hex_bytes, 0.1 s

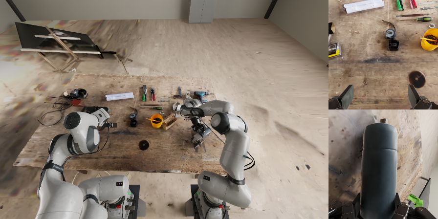R 327 1093 587, 41 64 -66, 57 -74 -36, 58. L -372 744 466, -1 87 49, 100 3 -4, 89. Camera 1149, -1 78 63, 100 1 0

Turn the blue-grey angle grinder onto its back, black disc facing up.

7FB7FE801800800800CBC800800800800800800000
